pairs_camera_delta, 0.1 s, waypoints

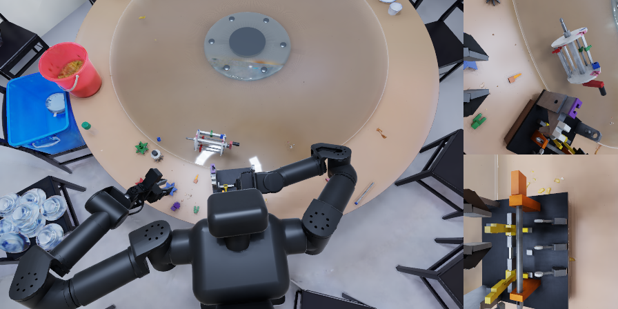R 56 136 1108, -1 9 100, -100 9 -2, 33. L -289 139 1058, 42 -11 90, 70 67 -25, 37. Camera 1258, -2 -33 -94

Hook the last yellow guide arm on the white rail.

R: position x=+0 y=-6 z=-16 rotation rx=-0.2 ry=-0.1 rz=+0.2 grip=+1 | L: position x=+0 y=+0 z=+0 rotation rx=-0.1 ry=+0.3 rz=-0.4 grip=+1
